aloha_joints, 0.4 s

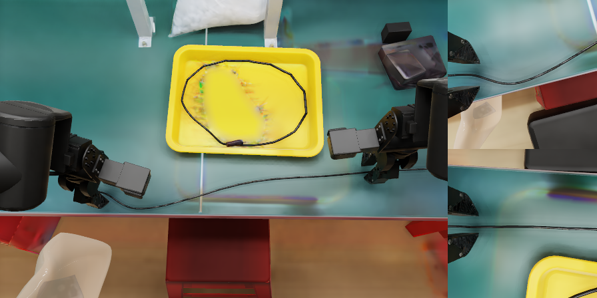R joints 86 -128 -52 -104 -26 38 40, 420 -283 32, 0 0 -100, 99 10 0, 25. L joints 80 130 44 -116 23 41 -36, 364 252 35, 0 0 -100, -96 27 0, 33. Camera 147 2 855, 35 2 -94, 1 -100 -1
[1.393, 2.277, 0.763, -2.027, 0.402, 0.713, -0.627, 0.31, 1.498, -2.226, -0.905, -1.815, -0.451, 0.658, 0.701, 0.23]

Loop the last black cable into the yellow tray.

[1.431, 2.282, 0.765, -1.992, 0.405, 0.696, -0.599, 0.23, 1.538, -2.245, -0.907, -1.783, -0.456, 0.646, 0.674, 0.24]
